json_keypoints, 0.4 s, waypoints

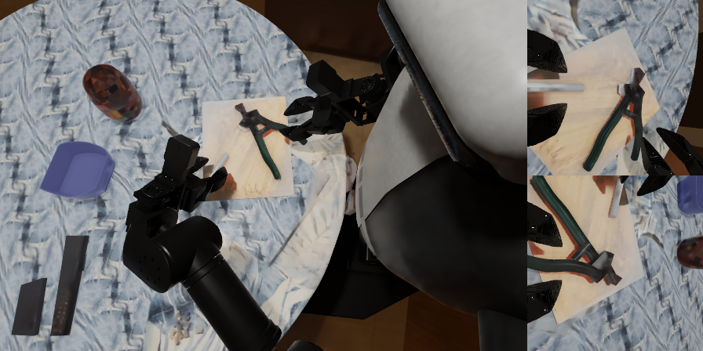R 209 -212 61, 66 -9 -74, -14 -99 0, 43. L 367 -84 61, -25 -61 -75, -92 38 0, 39. Camera 227 126 784, 3 -26 -96, -99 -10 0
{"right": {"points": [129.5, -200.6, 149.5, 213.8, -180.9, 60.7, 204.7, -243.1, 60.4]}, "left": {"points": [397.5, -10.0, 150.3, 339.8, -72.4, 60.5, 394.3, -95.0, 60.6]}}

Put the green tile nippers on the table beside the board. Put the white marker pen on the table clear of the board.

{"right": {"points": [143.2, -205.3, 112.6, 227.5, -185.6, 24.0, 218.7, -246.9, 23.6]}, "left": {"points": [393.5, -24.6, 112.9, 336.8, -87.2, 22.9, 390.1, -109.2, 23.1]}}
